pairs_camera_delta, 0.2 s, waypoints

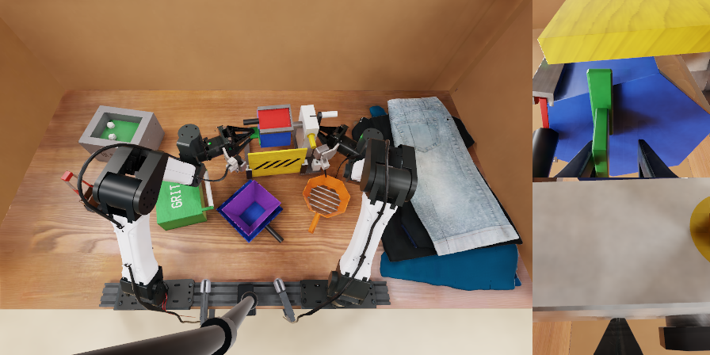R 166 -162 872, -78 -55 29, 1 -48 -88, 0. L -50 -132 809, 91 -36 21, -5 41 91, 25. Camera 805, 0 -46 -89

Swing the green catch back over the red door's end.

R: position x=+0 y=-1 z=+0 rotation rx=+0.2 ry=+0.0 rz=-0.1 | L: position x=+6 y=-6 z=-6 rotation rx=+0.6 ry=+0.6 rz=+0.7 grip=+1
